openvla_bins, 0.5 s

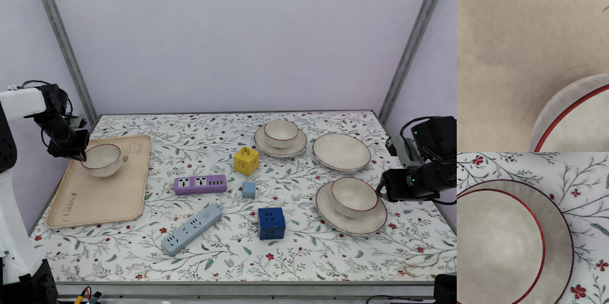R 384 96 678, -10 34 94, 99 1 10, 44. L -442 18 860, 7 58 81, 99 -14 2, 4. Camera 654, -2 -75 -66

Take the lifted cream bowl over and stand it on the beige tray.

128 128 128 128 128 128 120 128 129 129 128 128 128 0
